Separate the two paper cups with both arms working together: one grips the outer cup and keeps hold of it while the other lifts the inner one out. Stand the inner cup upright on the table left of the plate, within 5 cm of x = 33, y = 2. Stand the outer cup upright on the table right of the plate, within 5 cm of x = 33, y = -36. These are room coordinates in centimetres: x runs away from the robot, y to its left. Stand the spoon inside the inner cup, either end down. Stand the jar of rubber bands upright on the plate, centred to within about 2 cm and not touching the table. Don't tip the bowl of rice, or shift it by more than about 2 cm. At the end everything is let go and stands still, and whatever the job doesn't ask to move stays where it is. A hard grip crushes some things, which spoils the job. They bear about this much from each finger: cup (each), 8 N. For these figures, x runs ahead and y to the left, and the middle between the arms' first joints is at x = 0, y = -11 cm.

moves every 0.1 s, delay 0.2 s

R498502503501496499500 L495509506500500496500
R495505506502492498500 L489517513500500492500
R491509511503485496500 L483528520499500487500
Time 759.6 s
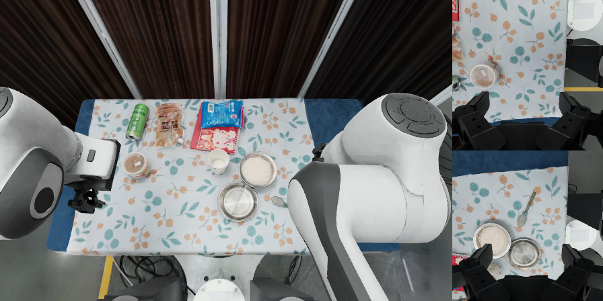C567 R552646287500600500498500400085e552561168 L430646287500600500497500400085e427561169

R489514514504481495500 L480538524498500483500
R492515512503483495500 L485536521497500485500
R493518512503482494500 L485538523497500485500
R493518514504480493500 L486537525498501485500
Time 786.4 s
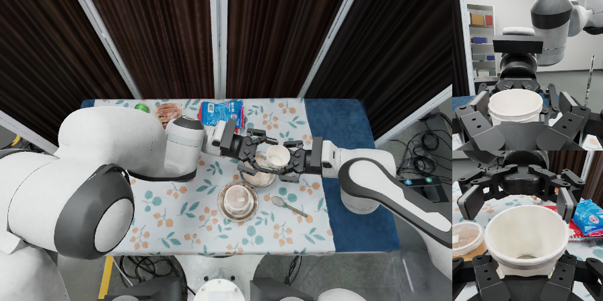C567 R536692322412542520522499598059e632621209 L540677318597502474474499403085e442585266

L515499506
L515499506
L514499506
L513500506
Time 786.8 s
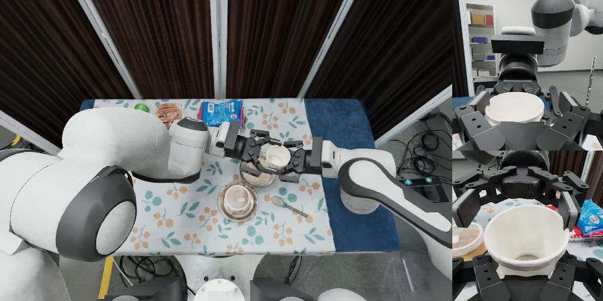C567 R536692322411542520521499598059e632621209 L543677317597502474474498403085e443585266

L513500507
L513500507
L513500507
L511500507
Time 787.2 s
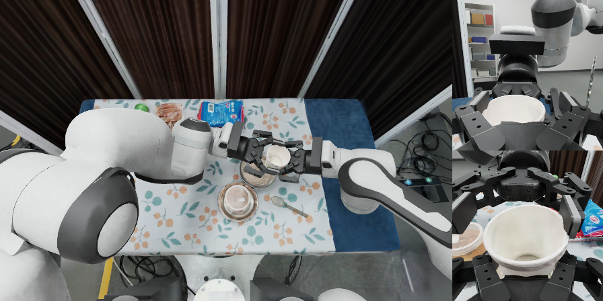C567 R536692322411542520521499598059e632621209 L545677317597502474474499403085e444585265

L510501508
L508501508
L507501508
L507501509
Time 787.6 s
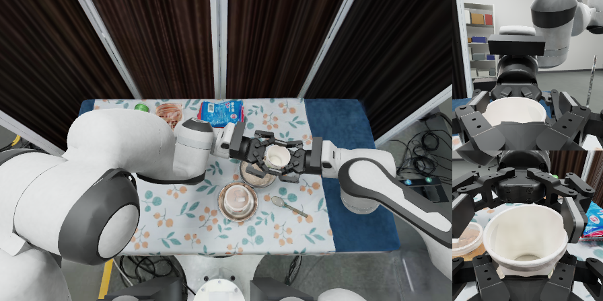C567 R536692322411542520521499598059e632621209 L546677316597502474474499403085e444585265

L507501509
L507502507
L505503505
L503504504
L501504503
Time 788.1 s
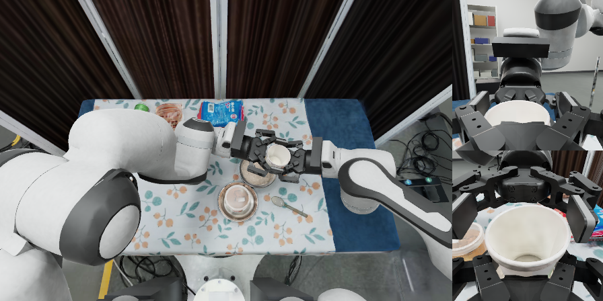C567 R536692322411542520521499598059e632621209 L547676317597501476476499403085e445585265

L500502502
hold
hold
L499498499
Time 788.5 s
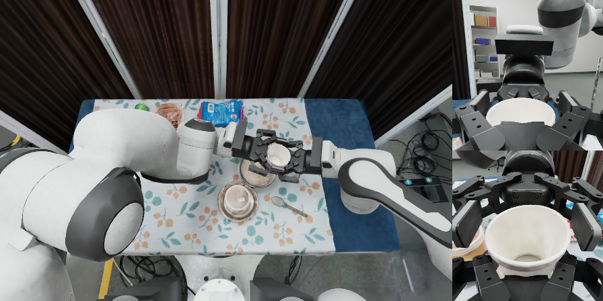C567 R536692322411542520521499598059e632621209 L548677318597501476476498403085e445587266

L499498499
L499498499
L499498499
L499498499
L499498499
L499498499
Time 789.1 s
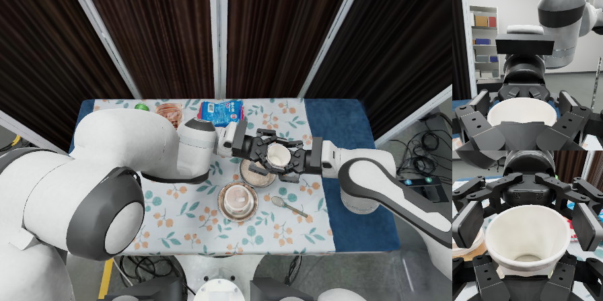C567 R536692322411542520521499598059e632621209 L548677319597500476476499403085e445587266

L499498498
L500498498
L500498498
L500498498
L500499498
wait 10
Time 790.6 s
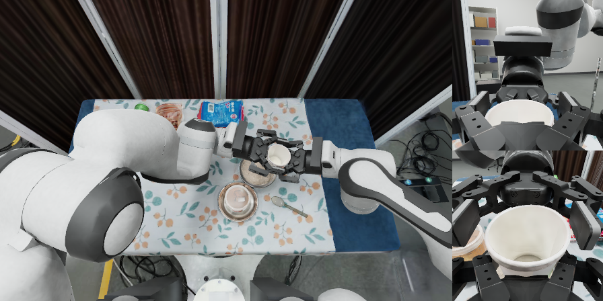C567 R536692322412542520522499598059e632621209 L548677318597500476476499403085e445586266

hold
L500500501500500500478
L500500501500500500478
L500500501500500500479
L500500501500500500493
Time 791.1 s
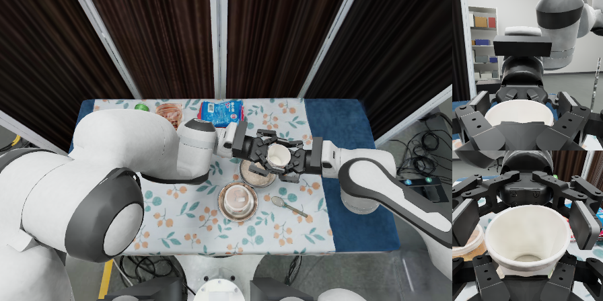C567 R536692322412542520522499598059e632621209 L548677318597500476476499403078e445586266

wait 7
L500494500
L501487500
L501476500
L500466500
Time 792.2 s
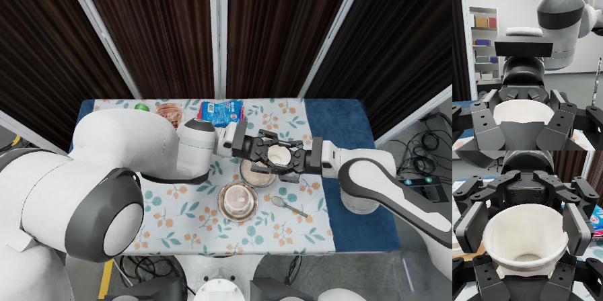C567 R536692322412542520522499598059e632621209 L548676318597500477477499403064e445586266

L499452499
L498441499
L497442498
L496447497
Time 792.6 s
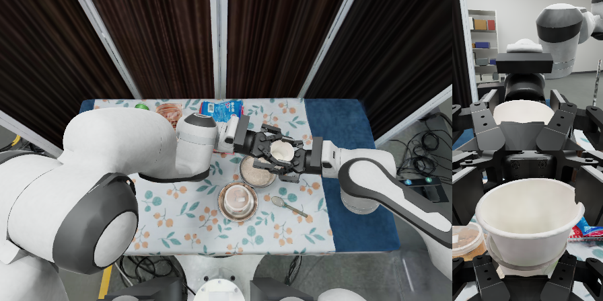C567 R536692322412542520522499598059e632621209 L549668319597500476476502403064e445582262

L495466497497499501500
L495483498496499501500
L496495499496499500500
L497501500496499500500
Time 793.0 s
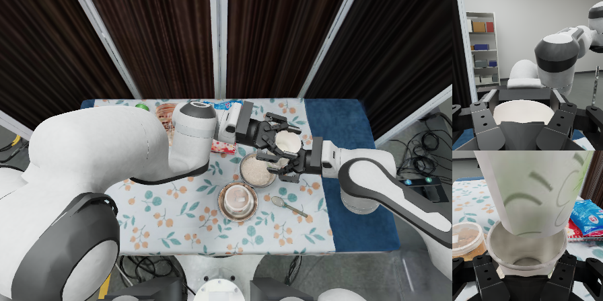C567 R536692322412542520522499598059e632621209 L549653318597501475475503403064e443574255

L498501501496499500500
L498500502496499500500
L499499503497499500500
L500499503
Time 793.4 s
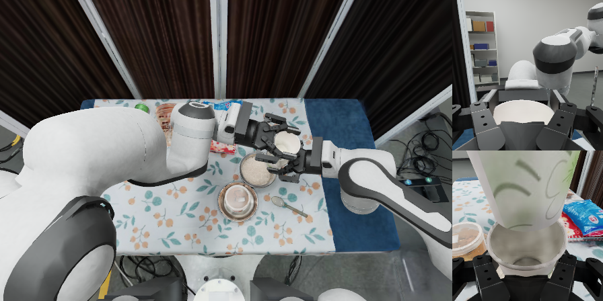C567 R536692322412542520522499598059e632621209 L549652318597501475475501403064e443573254

L500499502
hold
hold
hold
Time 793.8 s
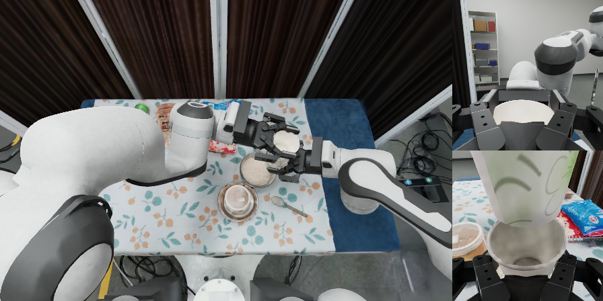C567 R536692322412542520522499598059e632621209 L548652318597501476476499403064e442573254

hold
R502502489 L490504496
R503504478499498500500 L480506492500499500500
R505504471 L467509487500498500500
R508505468500497499500 L457509482
R509505468501497499500 L452508478503498499500
R509506468501497498500 L450507475504498499500
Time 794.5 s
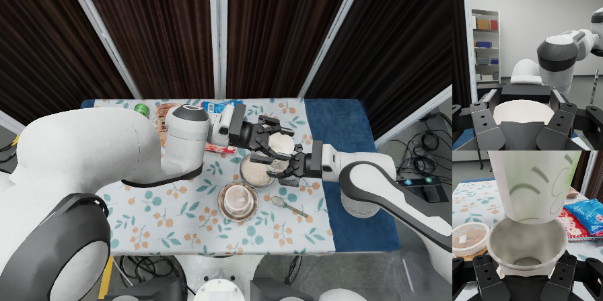C567 R536692317411541518521501598059e632621206 L544655317597500478478496403064e440573254

R508506469502496498500 L450506473504499500500
R508507470502496497500 L450506472504499500500
R507506477502497497500 L463503477504501500500
R507506478502497497500e498500479 L463503477505501501500
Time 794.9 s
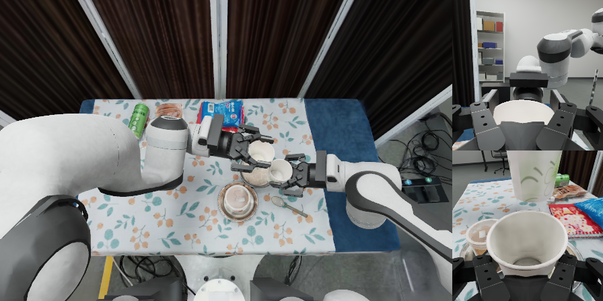C567 R537693309410540516519502598059e632620199 L531659313598499482482495402064e436570251

R507507476502496497500e498501477 L461505476505501501500
R507507473502496498500 L456506474505501500500
R506505479 L463504477504501500500
R506504479 L462504477504501500500
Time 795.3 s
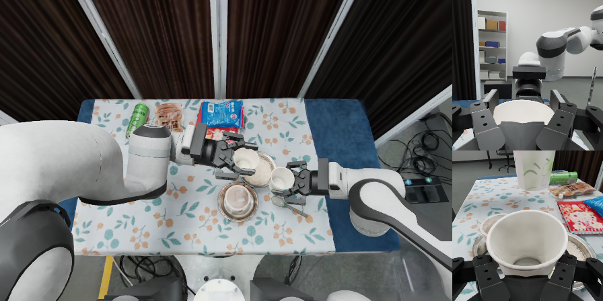C567 R539694303410542513516502599059e632619194 L520661309599500484484496401064e433567248

R505504477502498499500 L460504476504501500500
R506505474502497499500 L456505474504501500500
R506506479502497498500 L465503478504501500500
R507506478502497498500e495503477 L463503478504501500500
